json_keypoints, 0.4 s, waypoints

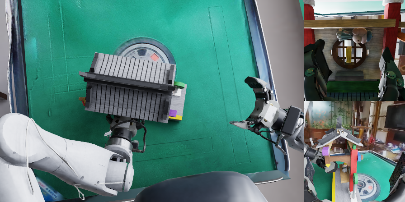R 339 -207 308, 45 81 37, 86 -51 8, 120. L 398 80 137, 85 -26 -45, 29 96 0, 78. Camera 216 33 1147, 17 -2 -98, -13 -99 0
{"right": {"points": [285.6, -304.4, 264.1, 279.2, -171.1, 302.6, 399.3, -242.2, 314.1]}, "left": {"points": [296.0, 111.1, 191.6, 412.5, 127.0, 137.0, 384.1, 33.1, 137.2]}}

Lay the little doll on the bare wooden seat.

{"right": {"points": [285.6, -304.3, 263.8, 279.1, -171.0, 302.6, 399.3, -242.2, 314.1]}, "left": {"points": [292.5, 114.0, 195.1, 409.3, 130.4, 141.0, 380.9, 35.9, 141.1]}}
